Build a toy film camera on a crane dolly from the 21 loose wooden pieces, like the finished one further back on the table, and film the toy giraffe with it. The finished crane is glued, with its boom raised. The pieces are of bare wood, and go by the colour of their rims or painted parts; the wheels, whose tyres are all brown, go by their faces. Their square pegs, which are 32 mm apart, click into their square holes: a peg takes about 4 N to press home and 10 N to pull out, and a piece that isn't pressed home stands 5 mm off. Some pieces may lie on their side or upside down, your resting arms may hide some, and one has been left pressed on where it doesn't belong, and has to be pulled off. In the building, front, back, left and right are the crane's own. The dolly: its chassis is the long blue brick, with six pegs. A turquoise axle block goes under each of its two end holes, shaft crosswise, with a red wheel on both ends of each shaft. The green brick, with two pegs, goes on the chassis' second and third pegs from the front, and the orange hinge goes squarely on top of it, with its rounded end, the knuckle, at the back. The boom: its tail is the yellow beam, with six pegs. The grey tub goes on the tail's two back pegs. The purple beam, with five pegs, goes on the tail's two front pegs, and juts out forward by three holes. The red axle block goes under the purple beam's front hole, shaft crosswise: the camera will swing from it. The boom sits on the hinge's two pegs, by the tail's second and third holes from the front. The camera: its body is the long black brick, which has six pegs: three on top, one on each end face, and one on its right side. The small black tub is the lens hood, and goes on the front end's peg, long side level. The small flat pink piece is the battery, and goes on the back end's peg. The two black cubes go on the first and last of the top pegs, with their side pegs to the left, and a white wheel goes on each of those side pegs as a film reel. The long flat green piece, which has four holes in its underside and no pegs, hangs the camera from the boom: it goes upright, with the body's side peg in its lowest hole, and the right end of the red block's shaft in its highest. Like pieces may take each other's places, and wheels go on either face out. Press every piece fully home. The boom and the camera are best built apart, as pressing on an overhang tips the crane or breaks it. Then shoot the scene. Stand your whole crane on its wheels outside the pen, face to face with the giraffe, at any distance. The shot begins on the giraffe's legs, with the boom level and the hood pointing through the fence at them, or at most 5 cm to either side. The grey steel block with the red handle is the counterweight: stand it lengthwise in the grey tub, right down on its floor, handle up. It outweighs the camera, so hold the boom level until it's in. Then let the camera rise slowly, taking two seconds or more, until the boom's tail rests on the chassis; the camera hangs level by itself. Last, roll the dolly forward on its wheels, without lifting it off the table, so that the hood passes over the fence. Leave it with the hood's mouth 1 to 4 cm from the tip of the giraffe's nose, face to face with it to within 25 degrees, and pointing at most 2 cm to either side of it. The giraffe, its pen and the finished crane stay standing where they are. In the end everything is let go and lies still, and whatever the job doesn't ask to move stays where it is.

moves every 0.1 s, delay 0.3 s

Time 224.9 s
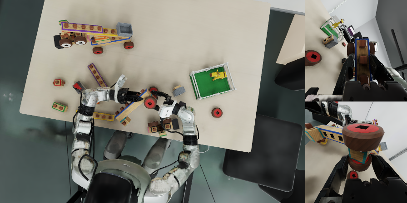C586 R496699270411519541529454584051e538691205 L491692269599492492489412454031e426694237

R498495500502499501490 L498509502499499503490
R498497500 L499506502499499502490
R499499501501500500490 L499503501499500501490
R499501501 L499501500499500500490
R500501501500500499490 L500501500499500500490
